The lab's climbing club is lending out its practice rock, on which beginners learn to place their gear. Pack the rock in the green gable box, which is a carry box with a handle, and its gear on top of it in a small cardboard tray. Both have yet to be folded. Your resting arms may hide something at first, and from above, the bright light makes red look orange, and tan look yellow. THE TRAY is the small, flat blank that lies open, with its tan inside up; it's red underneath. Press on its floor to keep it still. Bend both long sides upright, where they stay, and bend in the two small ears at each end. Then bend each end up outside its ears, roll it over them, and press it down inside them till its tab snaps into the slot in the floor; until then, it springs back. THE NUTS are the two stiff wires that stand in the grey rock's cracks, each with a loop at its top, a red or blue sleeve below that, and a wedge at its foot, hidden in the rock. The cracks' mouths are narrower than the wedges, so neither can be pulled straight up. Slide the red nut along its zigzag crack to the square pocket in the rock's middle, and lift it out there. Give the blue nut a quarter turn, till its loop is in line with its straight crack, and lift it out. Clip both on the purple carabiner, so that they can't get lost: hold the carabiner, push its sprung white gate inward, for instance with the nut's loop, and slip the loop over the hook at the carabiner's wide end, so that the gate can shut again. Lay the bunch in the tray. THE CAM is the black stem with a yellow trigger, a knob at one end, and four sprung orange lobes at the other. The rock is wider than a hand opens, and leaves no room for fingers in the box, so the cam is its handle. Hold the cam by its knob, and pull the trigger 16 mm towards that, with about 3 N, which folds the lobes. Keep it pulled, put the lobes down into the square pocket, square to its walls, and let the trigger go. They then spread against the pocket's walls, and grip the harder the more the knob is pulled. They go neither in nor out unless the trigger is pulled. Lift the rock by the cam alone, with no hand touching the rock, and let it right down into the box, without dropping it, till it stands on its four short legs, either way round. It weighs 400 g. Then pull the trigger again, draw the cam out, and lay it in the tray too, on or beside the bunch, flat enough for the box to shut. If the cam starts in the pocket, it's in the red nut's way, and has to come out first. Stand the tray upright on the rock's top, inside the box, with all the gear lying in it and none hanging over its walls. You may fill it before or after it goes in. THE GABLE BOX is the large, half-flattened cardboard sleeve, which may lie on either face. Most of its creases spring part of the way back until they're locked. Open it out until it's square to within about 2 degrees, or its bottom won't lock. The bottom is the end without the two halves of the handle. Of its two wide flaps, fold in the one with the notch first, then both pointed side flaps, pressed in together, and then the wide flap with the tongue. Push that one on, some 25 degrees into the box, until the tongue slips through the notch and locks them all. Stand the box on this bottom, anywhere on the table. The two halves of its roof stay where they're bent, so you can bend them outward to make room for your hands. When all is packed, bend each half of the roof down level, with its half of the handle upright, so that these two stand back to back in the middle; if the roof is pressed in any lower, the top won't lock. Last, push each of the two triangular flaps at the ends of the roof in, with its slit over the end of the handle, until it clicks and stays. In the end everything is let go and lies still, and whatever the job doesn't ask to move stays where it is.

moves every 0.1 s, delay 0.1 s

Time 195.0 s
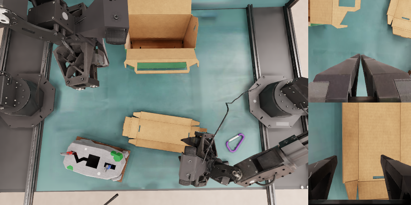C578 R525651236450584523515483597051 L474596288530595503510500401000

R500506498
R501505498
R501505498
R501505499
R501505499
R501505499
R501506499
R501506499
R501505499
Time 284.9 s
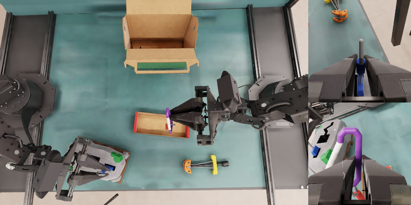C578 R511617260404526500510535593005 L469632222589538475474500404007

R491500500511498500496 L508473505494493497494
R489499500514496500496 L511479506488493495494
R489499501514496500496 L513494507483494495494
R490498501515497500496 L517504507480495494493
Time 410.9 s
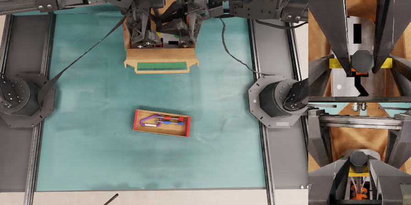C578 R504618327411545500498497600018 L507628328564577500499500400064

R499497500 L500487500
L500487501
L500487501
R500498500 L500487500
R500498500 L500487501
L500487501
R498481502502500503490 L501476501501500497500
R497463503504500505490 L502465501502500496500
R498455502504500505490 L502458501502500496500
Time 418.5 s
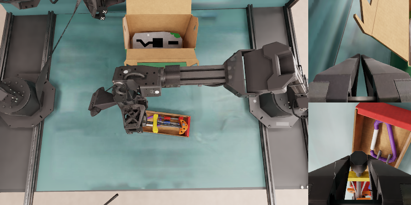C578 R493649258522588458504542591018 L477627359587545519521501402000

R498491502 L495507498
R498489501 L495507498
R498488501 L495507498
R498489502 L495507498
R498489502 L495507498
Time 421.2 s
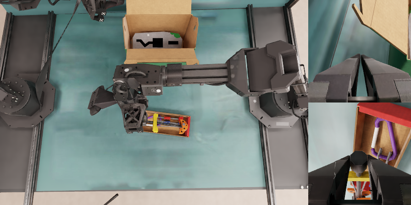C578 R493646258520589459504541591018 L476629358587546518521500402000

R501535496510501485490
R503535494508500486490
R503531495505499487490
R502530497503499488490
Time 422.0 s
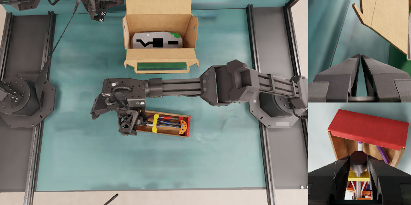C578 R494659259540586467515529595018 L476629358587546518521500402000

R502511501510499498490
R502509499514498499490
R501513496515498500490
R501516495514498499490
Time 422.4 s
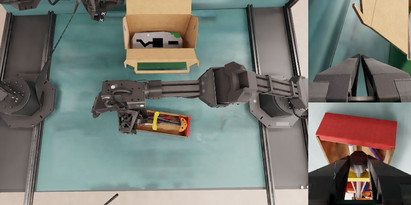C578 R494660261541588477516518597018 L476629358587546518521499402000

R501517496511498499490
R501516498507499499490
R501513500504499499490
R499505501502500500490
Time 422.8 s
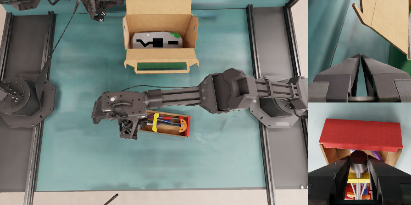C578 R494662260541590486515508599018 L476629358587546518521499402000

R498499503501500501490
R499499503
hold
hold
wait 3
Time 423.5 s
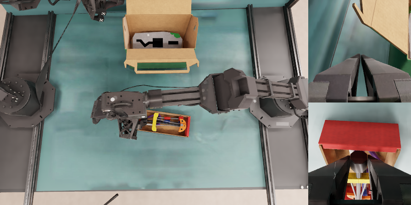C578 R494662260540591487515507599018 L476629358587546518521499402000

hold
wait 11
R502506499500500498490
R504511499500500497490
R505515499500500496490
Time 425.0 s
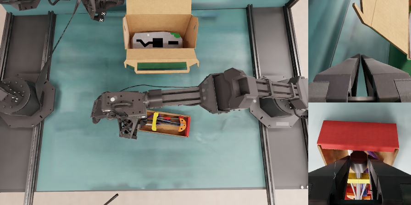C578 R494662261540591488515507599018 L476629358587546518521499402000

R506518499500500495490
R506519498500500495490
R505518498500500496490
R505519498500500496490
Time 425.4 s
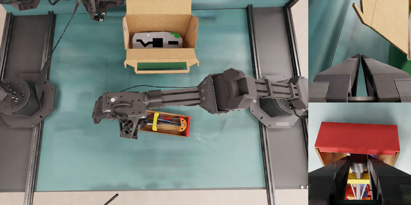C578 R494663261541590488515507599018 L476629358587546518521499402000

R505520497501500496490
R505521497501500496490
R505520498500500496490
R505518498500500496490
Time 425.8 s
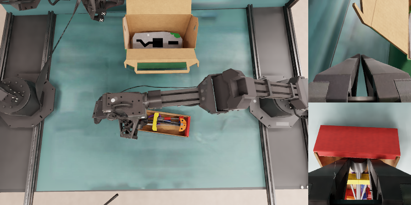C578 R494664261542590488515506599018 L476629358587546518521499402000

R505518498500500496490
R505518499500500496490
R505518499500500496514
R505518499500500496513
R505518499500500496511
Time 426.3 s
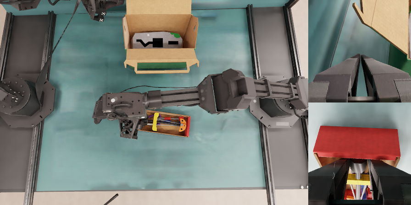C578 R494665260542590488515507599024 L476629358587546518521499402000

R505515499501500496500
R505515500501500496500
R505515500500500496500
R504515500500500496500
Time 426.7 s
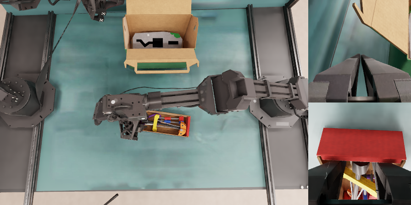C578 R494665260542590488514507599029 L476629358587546518521499402000

R504515501500500496500
R504515503501501496500
R504515502500501497500
R504515502500501497500
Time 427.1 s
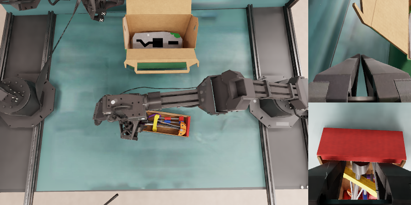C578 R494665260542590488514506599029 L476629358587546518521499402000

R504515503500501496500
R505515503501501496500
R504514503501500496500
R504515503500501496500
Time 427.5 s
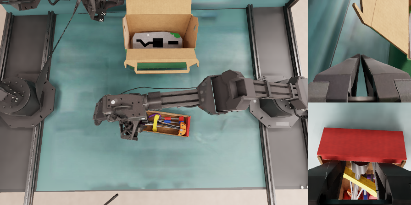C578 R494665260542590488514507599029 L476629358587546518521499402000

R504514502500500497500
R504515503501501497500
R505514503501501496500
R504514503500501496500
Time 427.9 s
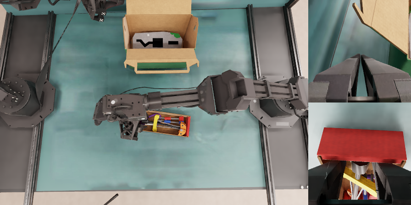C578 R494665260542590488514507599029 L476629358587546518521499402000

R505515503500500496500
R504515503501501497500
R504515503501501497500
R502494503500501498500
R500473503500501499500
R500462500503500509500
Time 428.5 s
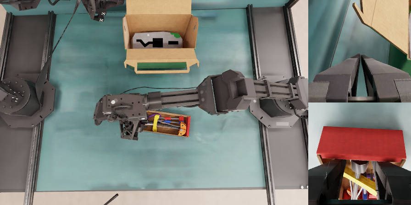C578 R495663260542590488514506599030 L476629358587546518521499402000

R501460496505500519500
R508470488506500527495
R518483480506500529495
R527499473507500529494
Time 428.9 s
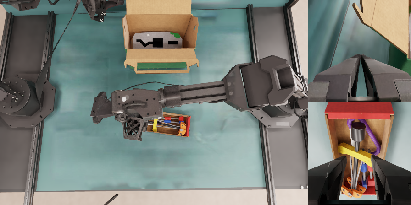C578 R496651260521598493515504599027 L476629358587546518521499402000

R532506472507500529500
R535511473507500528500
R535511476507500528500
R523510485505499517500
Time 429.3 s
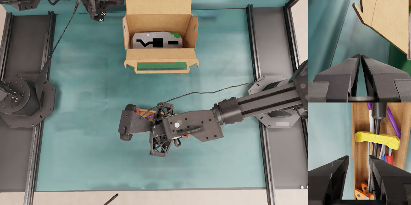C578 R507651251485599502516500599023 L476629358587546518521499402000

R511509493503498507500
R502508501
R500507502
R500507501
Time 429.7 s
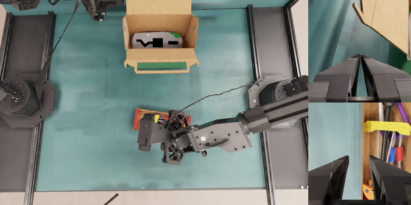C578 R511651247473596505514499599023 L476629358587546518521499402000

R500507501
R500507501
R500508501
R501508501
R500508501
R500507501
R500507501
R500507501
R500507501
R500507501
R500507501
R500507501
R501507501
R500507501
R500507501
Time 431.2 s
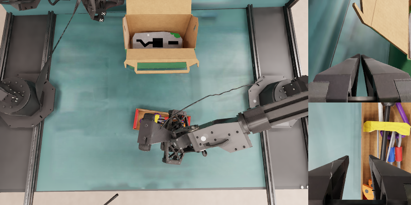C578 R511651247473596505515499599023 L476629358587546518521499402000

R500507501
R501507501
R501507501
R501507501
R501507501
R501507501
R501505501
R501505501
R501505501
R503513506500502498500
R505522511500503498500
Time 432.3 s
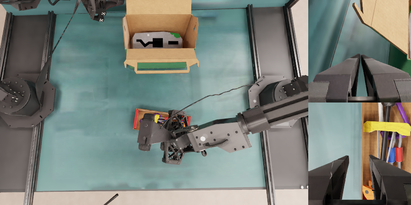C578 R511652247473596505515499599023 L476629358587546518521499402000

R504527510500503498500
R502527507
R501520502
R501518501
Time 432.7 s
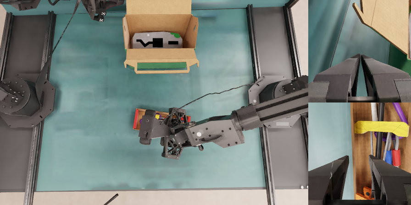C578 R511659250474596505517499598023 L476629358587546518521499402000

R501517501
R502517501
R502515501
R502511501
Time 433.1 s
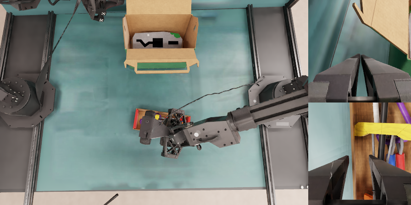C578 R511663250474596505517499598023 L476629358587546518521499402000

R502508501
R503507502
R503506501
R502504501501501499478
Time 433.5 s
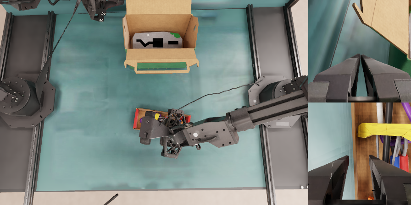C578 R511664250474596505517499598023 L476629358587546518521499402000

R502503501501501499478
R502504500501500499490
R501503500
R502503499
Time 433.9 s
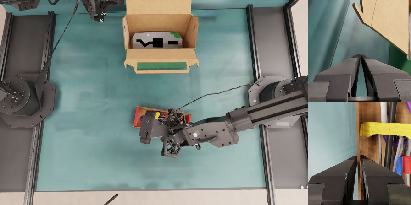C578 R511665251474596506518499598002 L476629358587546518521499402000

R501503500
R501503500
R502503499
R500498496500499500499
R498494492499498501499
R498495492
R498495494
R498495494
R498495494
R498495494
R498495494
R498495494
R498495494
R498495494
R498496495
R497496497
